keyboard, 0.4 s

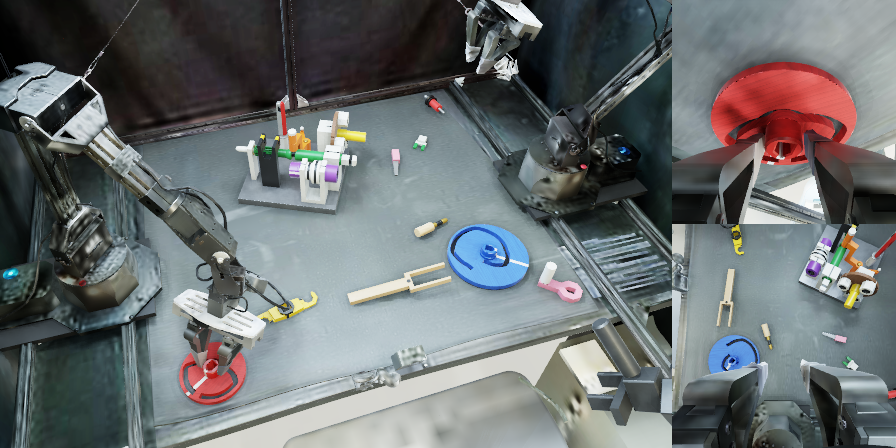R 235 514 831, -36 93 -12, -29 0 96, 28. L -209 839 442, -16 93 -34, 90 0 -44, 28. Camera 864, 0 74 67, 100 0 0

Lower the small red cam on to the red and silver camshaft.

L> a1 r37 x28
